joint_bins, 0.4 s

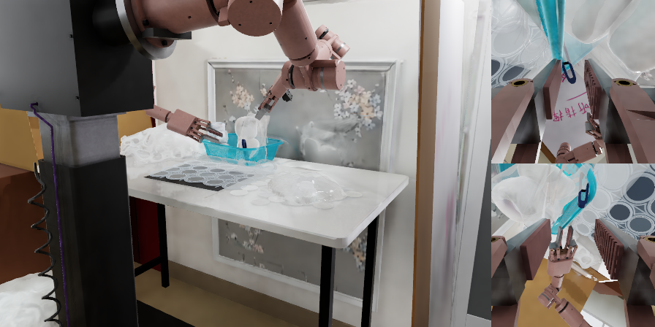R joints -39 86 104 -58 43 92 72, 568 -82 209, 17 68 -71, -84 -28 -47, 39. L joints -139 -95 61 -32 -59 69 -37, 587 119 102, 27 -91 -32, 74 -3 68, 21. Camera -573 -794 358, 80 55 -24, 56 -83 -1

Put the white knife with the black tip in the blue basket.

128 128 128 128 128 128 128 126 128 128 138 117 136 135 131 69
